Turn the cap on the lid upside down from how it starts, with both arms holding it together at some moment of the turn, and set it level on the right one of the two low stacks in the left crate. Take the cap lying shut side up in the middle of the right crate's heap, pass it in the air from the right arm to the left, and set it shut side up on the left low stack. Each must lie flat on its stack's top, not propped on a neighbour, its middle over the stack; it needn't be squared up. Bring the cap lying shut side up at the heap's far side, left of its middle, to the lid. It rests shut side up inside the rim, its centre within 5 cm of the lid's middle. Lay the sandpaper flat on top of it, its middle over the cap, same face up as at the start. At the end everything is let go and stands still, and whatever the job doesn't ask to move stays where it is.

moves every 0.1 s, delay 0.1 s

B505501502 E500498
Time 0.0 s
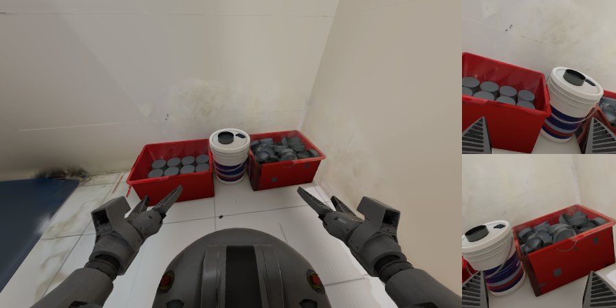C538 R573609335497537593596527493119e541567179 L438606332498536593594470513119e458565170 E500539

B510502501
B515503500
B518504500
B520505500
B521506501
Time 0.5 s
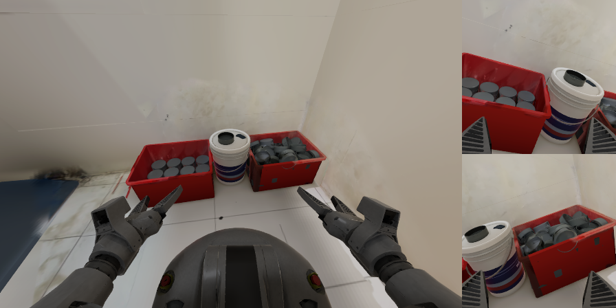C539 R574607329499537593596527490119e538566173 L439605330501536593595470511119e454563166 E500539

B521506501
B522507501
B522507500
B521507500
B521506501
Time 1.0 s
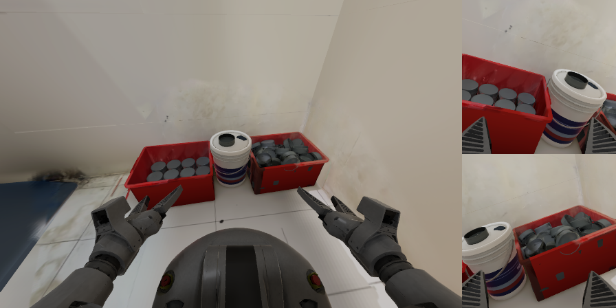C538 R569605326501537593596527489119e532564170 L435603328502536593595470509119e447562165 E500539

B521506500
B521506500
B521506501
B522507501
B522507500
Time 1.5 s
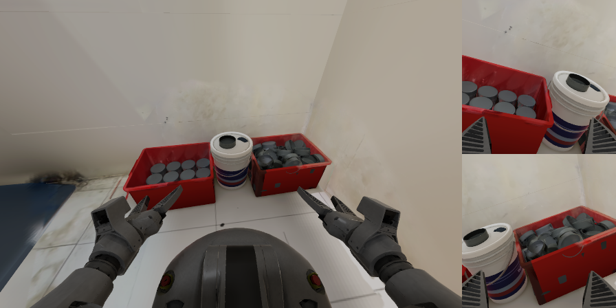C538 R576609326499537593596527491119e541568170 L441607326500536593595470511119e457565162 E500539

B522507500
B521506501
B521506501
B521506500
B521506500
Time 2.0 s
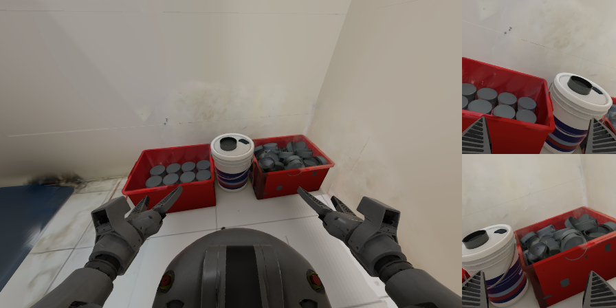C538 R573607329499537593596527490119e537566173 L438605330501536593595470511119e453564167 E500539

B521506500
B521507501
B521507501
B522507500
B522506500
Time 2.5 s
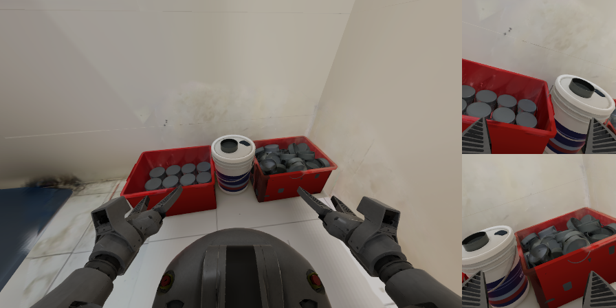C538 R576609331499537593596527490119e540568175 L442607332501536593595470511119e456566169 E500539

B522506500
B522506500
B521506501
B521506501
B521507501
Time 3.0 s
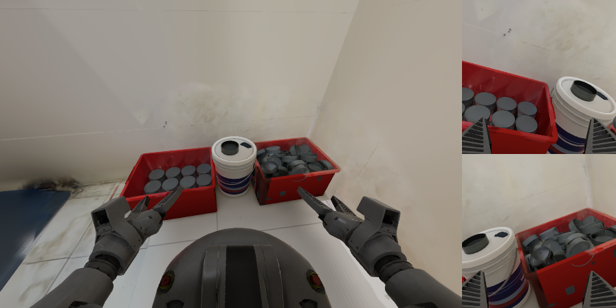C538 R572610329499537593596527490119e536569173 L437608330501536593595470511119e452567167 E500539

B521507500
B521507500
B521506500
B521506501
B522506501
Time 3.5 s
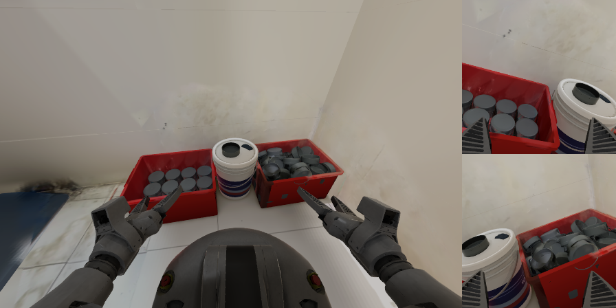C538 R572608330500537593596527490119e536567175 L437606331501536593595470510119e452565168 E500539

B522506500
B522506500
B522507500
B521507501
B521507501
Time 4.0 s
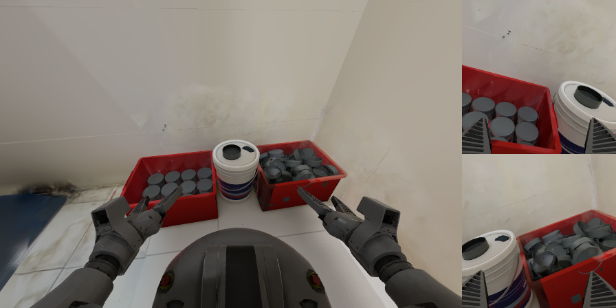C538 R577611329500537593596527490119e541570174 L443609331501536593595470510119e457568167 E500539

B521506500
B521506500
B521506501
B521506500
B521506500
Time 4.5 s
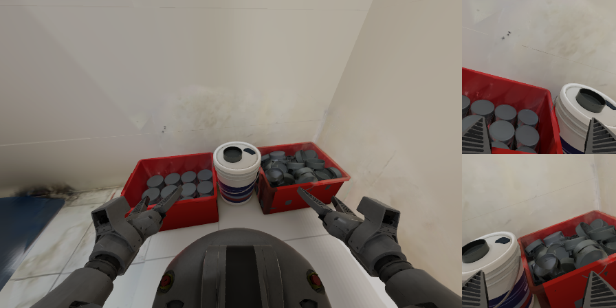C539 R576608330499537593596527490119e540567174 L441606331501536593595470510119e456564168 E500539

B522507501
B522507501
B522507500
B522506500
B521506500
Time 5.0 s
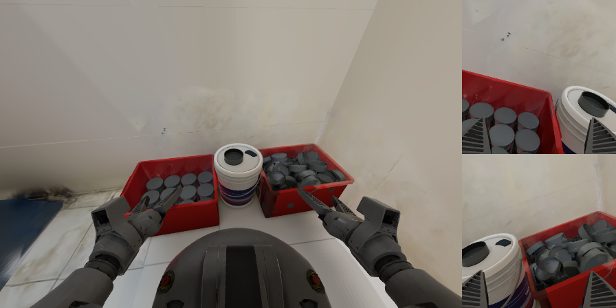C538 R574609331498537593596527491119e540568174 L440607330500536593595470512119e456566167 E500539

B521506500
B521506501
B521506501
B521507500
B521507500
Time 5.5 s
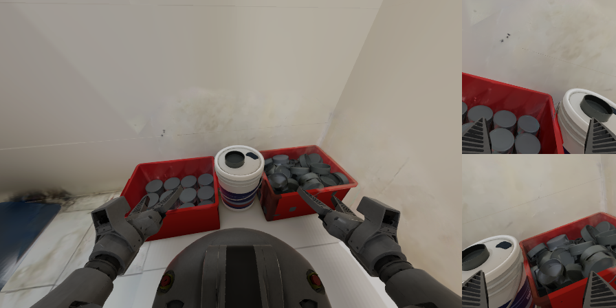C538 R576605326500537593596527490119e539564170 L441603327501536593595470510119e455562164 E500539

B521507501
B522506501
B522506501
B522506500
B522506500
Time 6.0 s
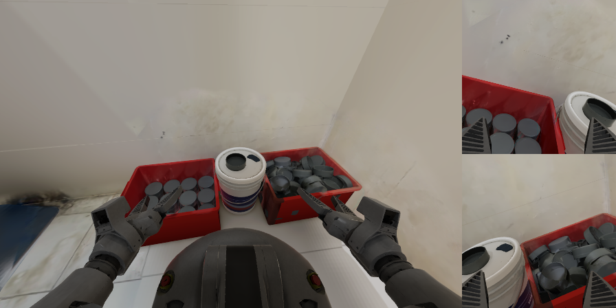C539 R574608330499537593596527491119e539567174 L440606330500536593595470511119e455564167 E500539

B521506500
B521506500
B521507501
B521507501
B521507500
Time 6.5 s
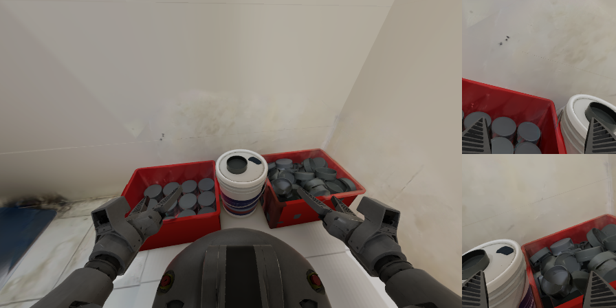C538 R574608327499537593596527490119e538566171 L440605327501536593595470510119e454564164 E500539

B521506500
B521506500
B521506501
B522506501
B522507500
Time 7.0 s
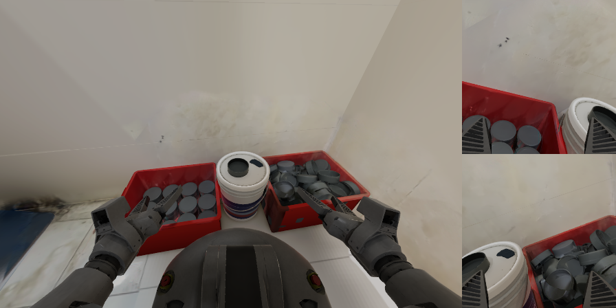C538 R571607330500537593596527490119e535566175 L437605332501536593595470510119e451564168 E500539

B522507500
B522507501
B521506501
B516505500
B511504500
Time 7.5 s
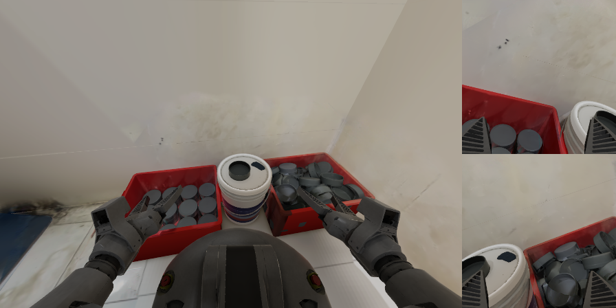C539 R576608329501537593596527489119e538567174 L441606332502536593595470509119e454565168 E500539

B507503500
hold
hold
hold
hold
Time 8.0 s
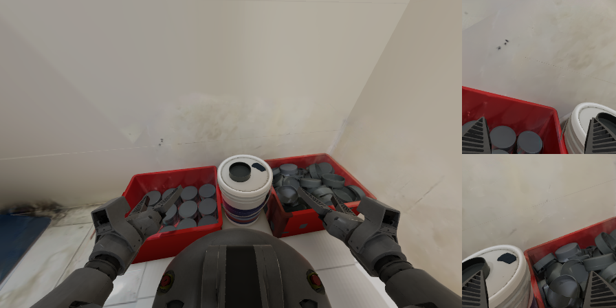C539 R578612328499537593596527490119e544572173 L444609329501536593595470511119e459568165 E500539

hold
R495502506499499499500
R491504512499497498500
R480506527498494497489e534539515
R473510537497492495489e542555530
R461511548496489493483
R460512554496488493489
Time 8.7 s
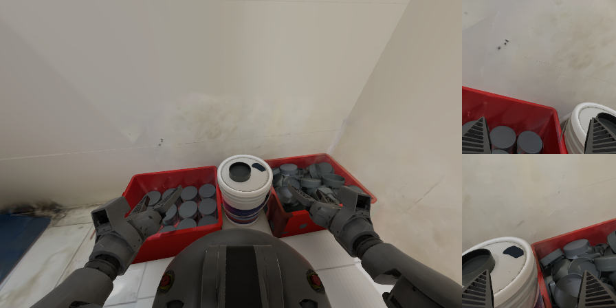C539 R570617339493542590598521497104e554586182 L444609329501536593595470511119e459568165 E500539

R460510558496488492482
R462510559497488492489
R462509560497488492483
R464511559496489492489
R466509556496489492484
